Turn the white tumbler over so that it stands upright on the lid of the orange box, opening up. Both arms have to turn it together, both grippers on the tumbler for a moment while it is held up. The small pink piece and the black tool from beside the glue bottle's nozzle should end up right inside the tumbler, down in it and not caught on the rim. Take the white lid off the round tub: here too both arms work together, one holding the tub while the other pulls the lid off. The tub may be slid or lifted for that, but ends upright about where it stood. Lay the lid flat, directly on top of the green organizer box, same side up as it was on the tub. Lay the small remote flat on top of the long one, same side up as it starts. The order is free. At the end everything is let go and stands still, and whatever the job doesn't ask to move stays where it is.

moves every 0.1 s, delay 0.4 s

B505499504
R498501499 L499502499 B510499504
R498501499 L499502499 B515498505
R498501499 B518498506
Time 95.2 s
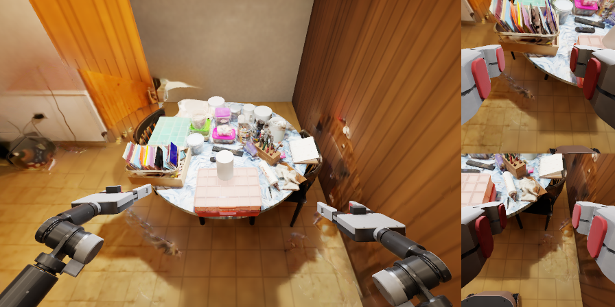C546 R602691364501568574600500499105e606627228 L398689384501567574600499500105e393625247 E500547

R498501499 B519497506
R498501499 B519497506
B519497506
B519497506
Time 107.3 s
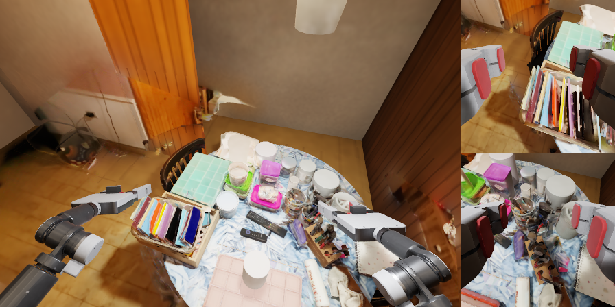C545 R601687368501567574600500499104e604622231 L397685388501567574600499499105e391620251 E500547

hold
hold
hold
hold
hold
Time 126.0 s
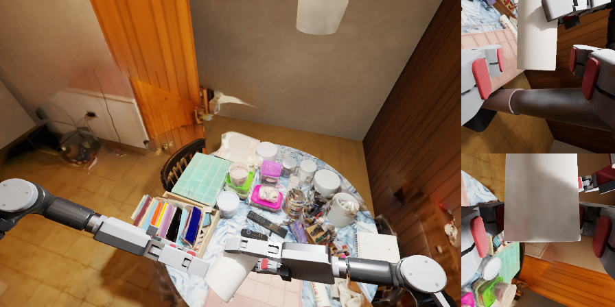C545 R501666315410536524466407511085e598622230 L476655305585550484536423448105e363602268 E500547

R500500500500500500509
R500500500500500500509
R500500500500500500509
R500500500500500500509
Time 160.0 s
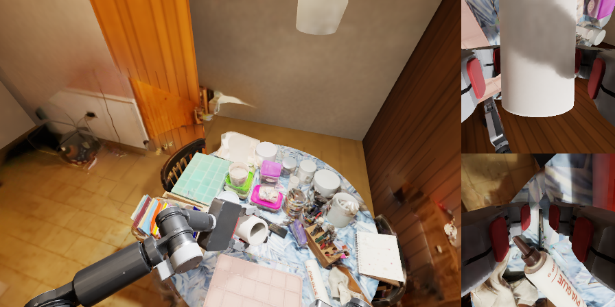C545 R579765281500600501414499552033e597623237 L516691348550580533538446575086e423609269 E500547

L500500500500500500507
R500501499500500500506 L500500500500500500507
R500501499500500500506 L500500500500500500507
L500500500500500500507
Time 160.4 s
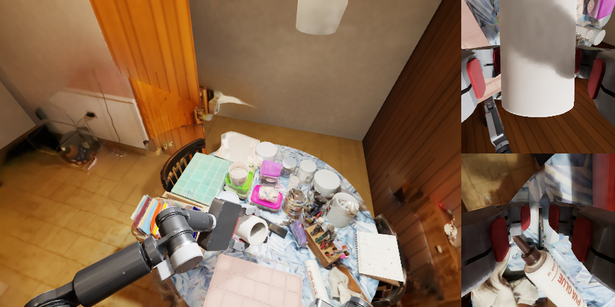C545 R579765281500600501415500552030e597623237 L516691348550580533538446575086e423609269 E500547

L500500500500500500507
R500500500500500500508 L500500500500500500507
L500500500500500500507
L500500500500500500507
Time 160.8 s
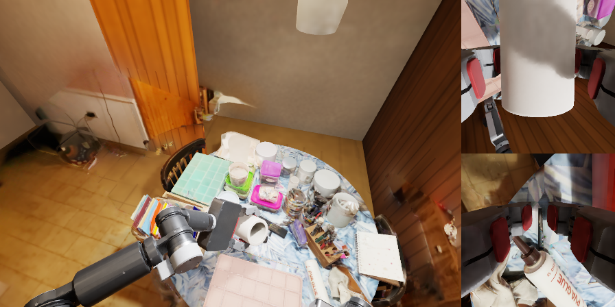C545 R579765281500600501415499552027e597623237 L516691348550580533538446575086e423609269 E500547

L500500500500500500507
L500500500500500500507
L500500500500500500507
L500500500500500500507
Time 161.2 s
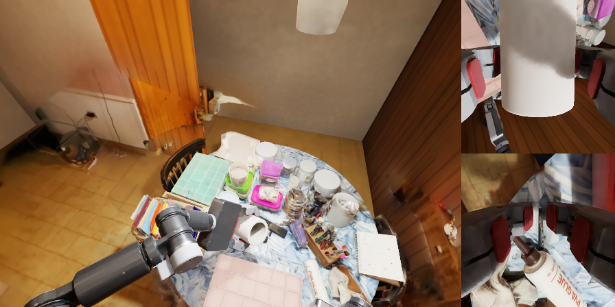C545 R579765281500600501415499552029e597623237 L516691348550580533538446575086e423609269 E500547

R500500500500500500508 L500500500500500500507
L500500500500500500507
L500500500500500500507
R500500500500500500505 L500500500500500500507
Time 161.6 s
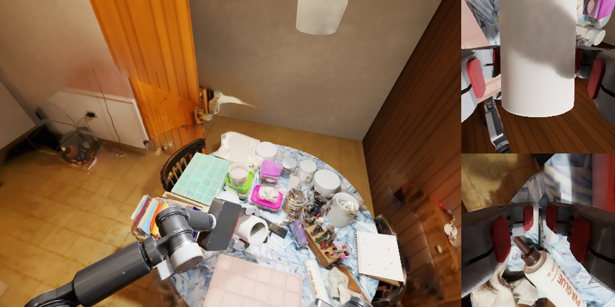C545 R579765281500600501415499552030e597623237 L516691348550580533538446575086e423609269 E500547

R500500500500500500506 L500500500500500500507
L500500500500500500507
L500500500500500500507
R500500500500500500507 L500501500500500500507
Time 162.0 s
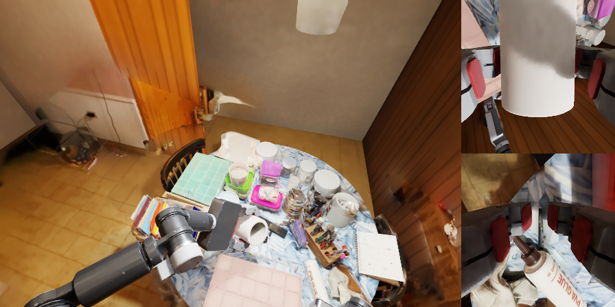C545 R579765281500600501415499552032e597623237 L516691348550580533538446575086e423609269 E500547

R500500500500500500505 L500500500500500500507
L500500500500500500507
L500500500500500500507
R500500500500500500508 L500500500500500500507
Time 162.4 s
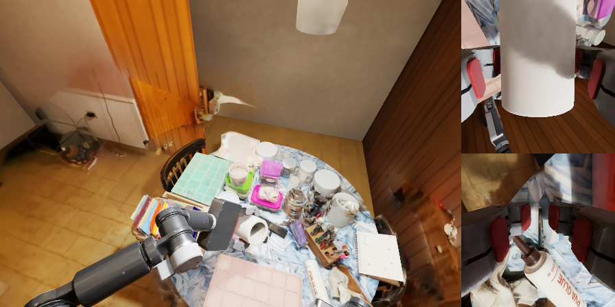C545 R579765281500600501415499552034e597623237 L516691348550580533538446575086e423609269 E500547

L500500500500500500507
L500500500500500500507
R500500500500500500505 L500500500500500500507
R500500500500500500506 L500500500500500500507
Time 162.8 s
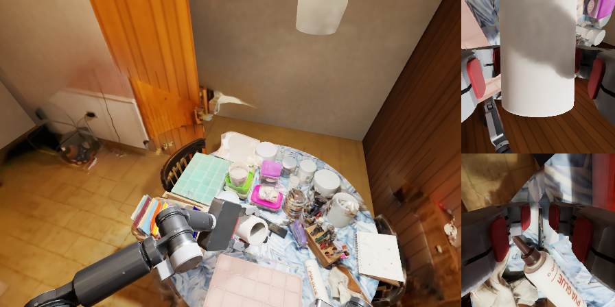C545 R579765281500600501415499552034e597623237 L516691348550580533538446575086e423609269 E500547

L500500500500500500507
L500500500500500500507
R500500500500500500508 L500500500500500500507
L500500500500500500507
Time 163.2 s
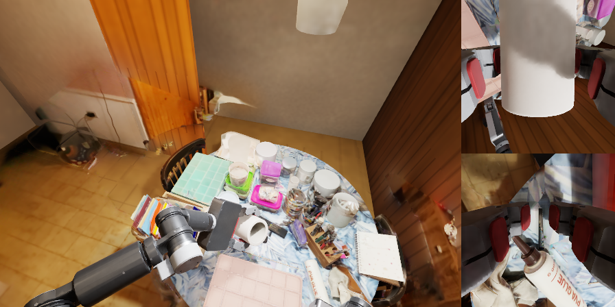C545 R579765281500600501415499552033e597623237 L516691348550580533538446575086e423609269 E500547

L500500500500500500507
L500500500500500500507
R500500500500500500507 L500500500500500500507
L500500500500500500507
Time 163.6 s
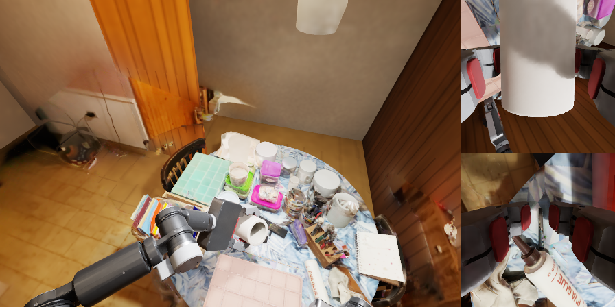C545 R579765281500600501415500552030e597623237 L516691348550580533538446575086e423609269 E500547

L500500500500500500507
R500500500500500500505 L500501500500500500507
R500500500500500500505 L500500500500500500507
L500500500500500500507
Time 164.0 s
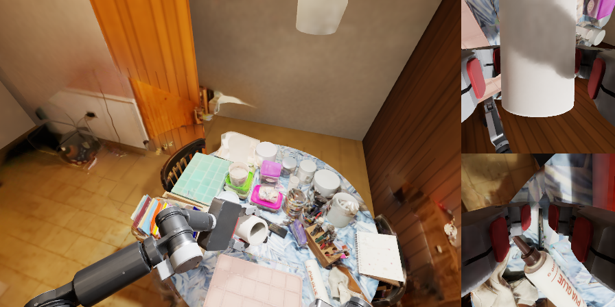C545 R579765281500600501415500552029e597623237 L516691348550580533538446575086e423609269 E500547

L500500500500500500507
R500500500500500500508 L500500500500500500507
L500500500500500500507
L500500500500500500507
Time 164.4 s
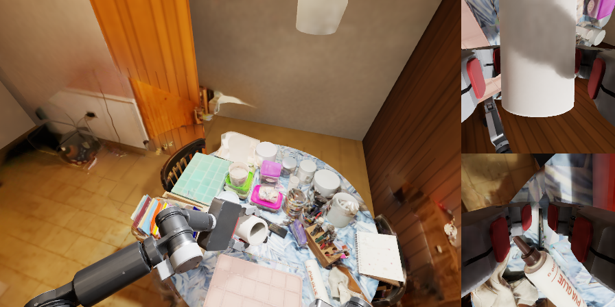C545 R579765281500600501415500552027e597623237 L516691348550580533538446575086e423609269 E500547

L500500500500500500507
R500500500500500500506 L500500500500500500507
L500501500500500500507
L500500500500500500507
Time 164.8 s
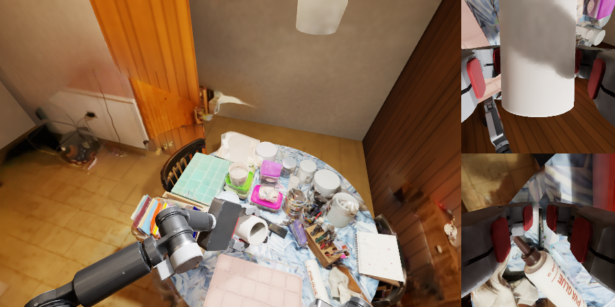C545 R579765281500600501415500552028e597623237 L516691348550580533538446575086e423609269 E500547

R500500500500500500507 L500500500500500500507
R500500500500500500505 L500500500500500500507
L500500500500500500507
R500500500500500500505 L500500500500500500507
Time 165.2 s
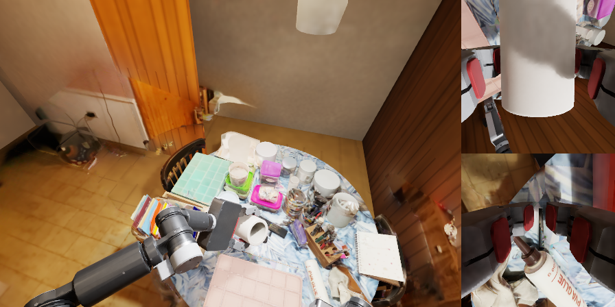C545 R579765281500600501415500552029e597623237 L516691348550580533538446575086e423609269 E500547

R500502501500500500507 L500500500500500500507
R500504503 L500500500500500500507
R500504502 L500500500500500500507
R500503501500499500508 L500500500500500500507
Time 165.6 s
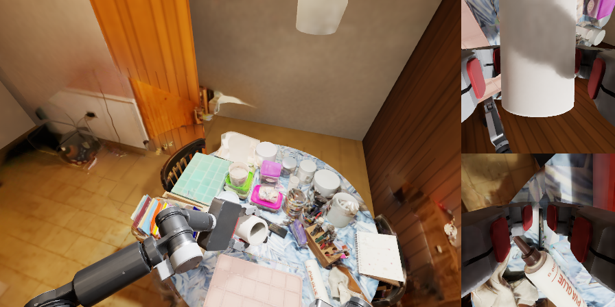C545 R579765281500600501415500552031e597623237 L516691348550580533538446575086e423609269 E500547

L500500500500500500507
L500500500500500500507
R500501500500500500496 L500500500500500500507
R500502500 L500500500500500500507
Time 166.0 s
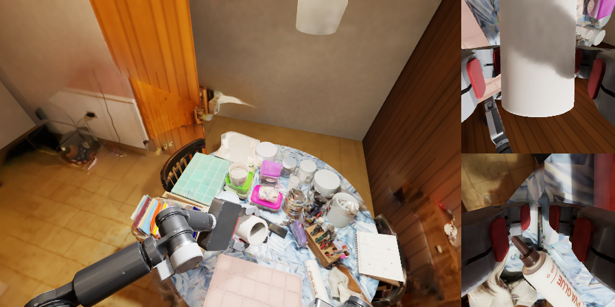C545 R579766282500600501414500551034e597623239 L516691348550580533538446575086e423609269 E500547

L500500500500500500507
R500502500 L500500500500500500507
L500500500500500500507
R499501500 L500500500500500500507
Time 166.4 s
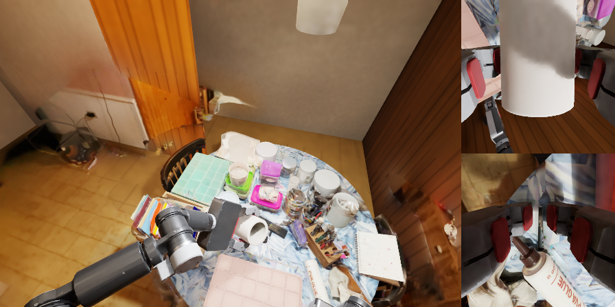C545 R579766282500600501414500551025e597623239 L516691348550580533538446575086e423609269 E500547

R499501500500500500489 L500500500500500500507
R500502500500500500490 L500500500500500500507
L500500500500500500507
L500500500500500500507
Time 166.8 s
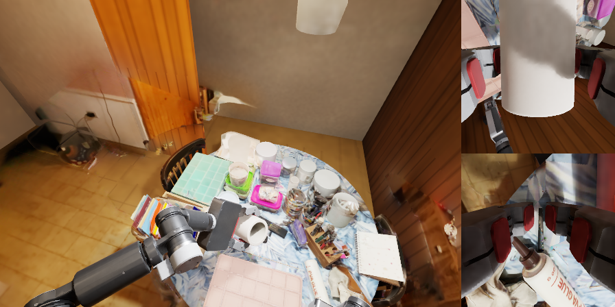C545 R579767282500600501414500551023e597623240 L516691348550580533538446575086e423609269 E500547

R500501500 L500500500500500500507
L500500500500500500507
L500501500500500500507
L500501500500500500507
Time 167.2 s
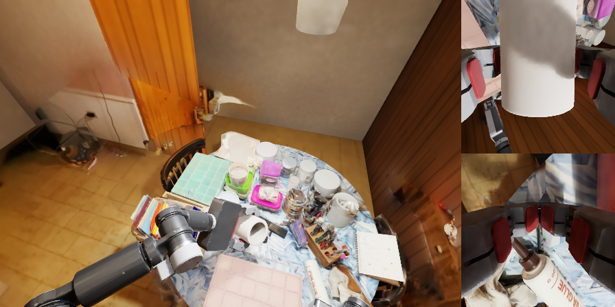C545 R579768281500600500414500551011e597623240 L516691348550580533538446575086e423609269 E500547

L500500500500500500507
L501500500500500500507
R499500496 L500500500500500500507
R498500491 L500500500500500500507
R497500487 L500500500500500500507
R496499486 L500500500500500500507
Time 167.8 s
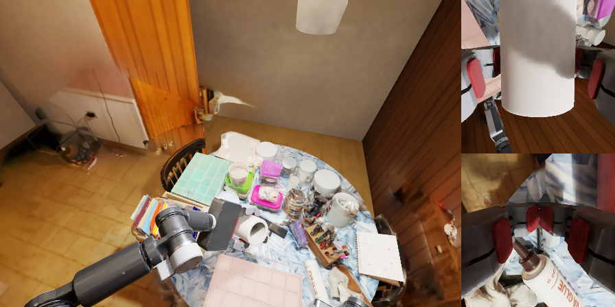C545 R579768281500600500414500551011e596623240 L516692348550580533538446575086e423609269 E500547

R496499484 L500500500500500500507
R496500482 L500500500500500500507
R498494489 L501500500500500500507
R499488496 L500500500500500500507
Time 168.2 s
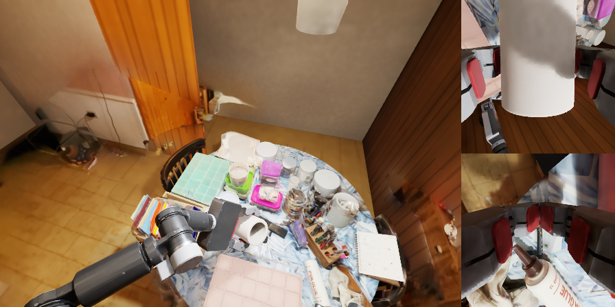C545 R578768277500600500414500551011e596623237 L515691348550580533538446575086e423609269 E500547

R498480501 L500500500500500500507
R500474500e497498481 L500500500500501500507
R499485500e495498488 L500500500500500500507
R498497499 L500500500500500500507
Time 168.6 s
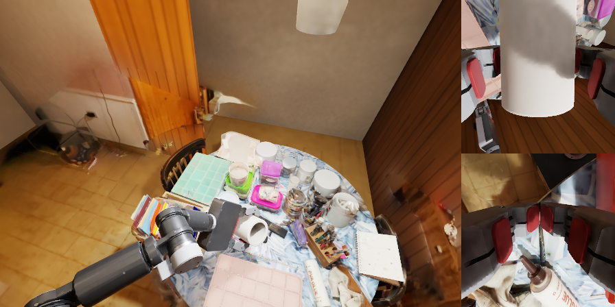C545 R577765272500600500414500551011e597623230 L516692348550580533538446575086e423609269 E500547

L500501499500500500507
L500500500500500500507
L500500500500500500507
L500500500500500500507
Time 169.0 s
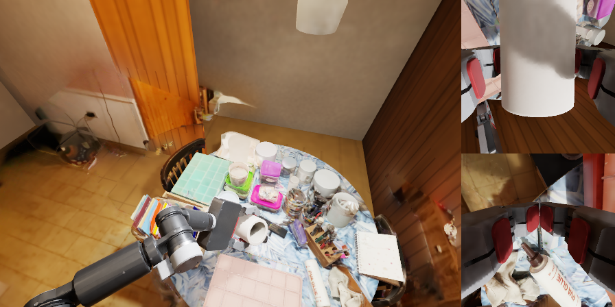C545 R576758273500600501414499551011e596622225 L515691348550580533539446575086e423609269 E500547

L500500500500500500507
R502502503500500500519 L500500500500500500507
R504503505500500500519 L500500500500500500507
R506504510500500499505 L500500500500500500507
R506506513 L500500500500500500507
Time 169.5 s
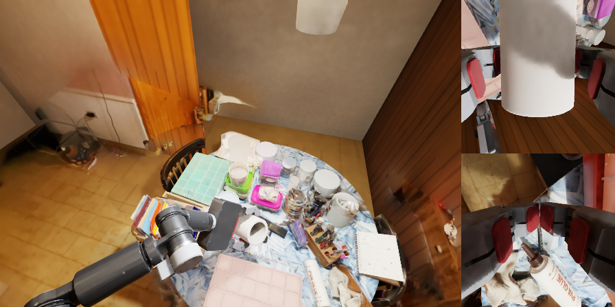C545 R576758273500600501414499551011e596622225 L515691348550580533539446575086e423609269 E500547

R506507513500499500500 L500500500500500500507
R506508512 L500500500500500500507
R505511509500499500505 L500500500500500500507
R504513506500500500505 L500500500500500500507
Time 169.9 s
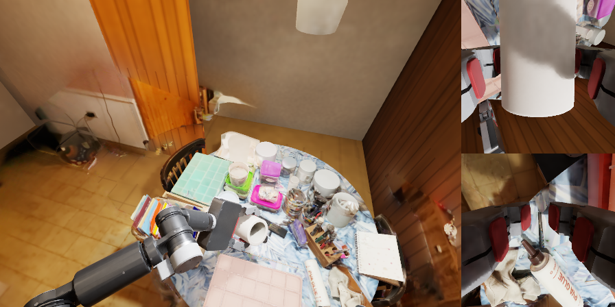C545 R578759276501600501414500551030e597623228 L516691348550580533539446575086e423609269 E500547

R503511503 L500500500500500500507
R501508501 L500500500500500500507
R499505500500500500505 L500500500500500500507
R500502500500500500505 L500500500500500500507
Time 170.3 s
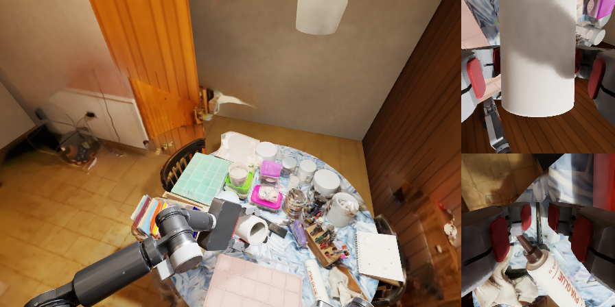C545 R580763280500600501413500550029e597623235 L516691348550580533539446575086e423609269 E500547

L500500500500500500507
L500500500500500500507
R500500501500500500505 L500500500500500500507
R500500500500500500506 L500500500500500500507
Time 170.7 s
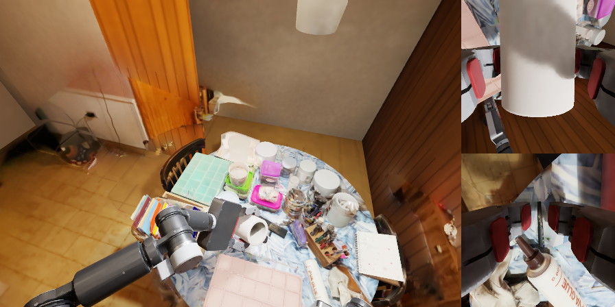C545 R580767280500600500413500550030e596623238 L516691348550580533539446575086e423609269 E500547

L500500500500500500507
L500500500500500500507
L500500500500500500507
R500500500500500500505 L500501500500500500507
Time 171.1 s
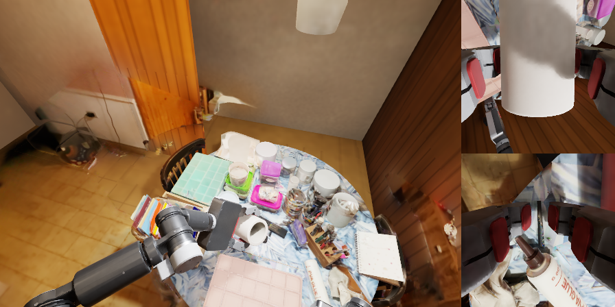C545 R580767281501600500413500550031e596623238 L516691348550580533539446575086e423609269 E500547

L500500500500500500507
L500500500500500500507
L500500500500500500507
R500500500500500500506 L500500500500500500507
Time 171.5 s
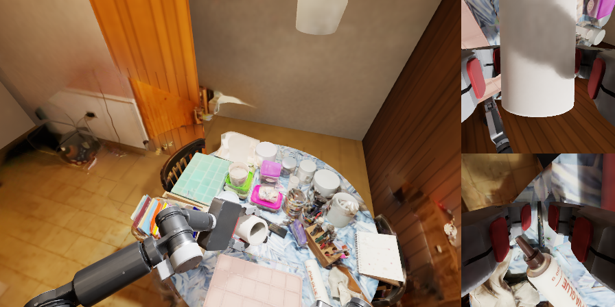C545 R580767280501600500413500550031e596623238 L516691348550580533539446575086e423609269 E500547

R500500500 L500500500500500500507
L500500500500500500507
L500500500500500500507
R500500500500500500505 L500500500500500500507
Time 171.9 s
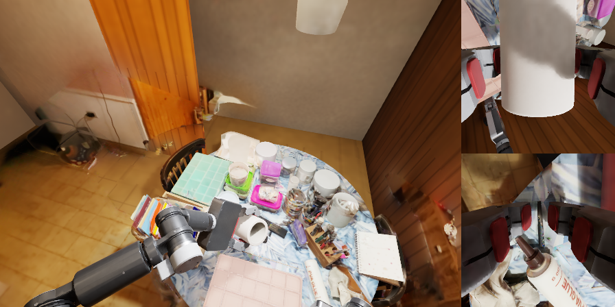C545 R580767280501600500413500550031e596623238 L516691348550580533539446575086e423609269 E500547

L500500500500500500507
L500500500500500500507
L500500500500500500507
R500500500500500500509 L500500500500500500507
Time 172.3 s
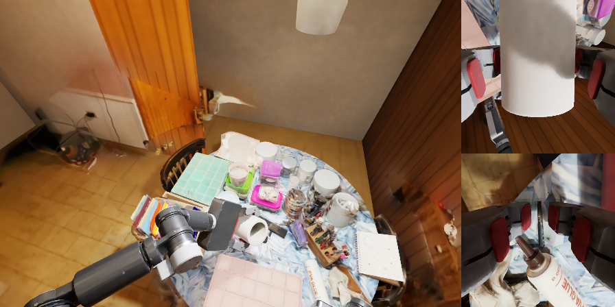C545 R580767280501600500413500550031e596623238 L516691348550580533539446575086e423609269 E500547

L500500500500500500507
L500501500500500500507
L500500500500500500507
R500500500500500500507 L500500500500500500507
